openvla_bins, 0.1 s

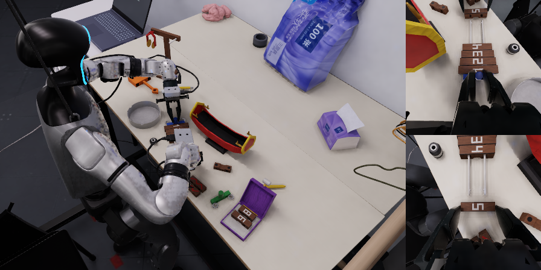R -54 88 1031, -12 20 97, 98 -14 15, 63. L -93 -53 1143, 13 99 10, -98 14 -12, 14. Camera 851, 0 -66 -75

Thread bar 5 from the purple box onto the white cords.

128 128 128 128 128 128 161 128 128 128 128 128 128 0
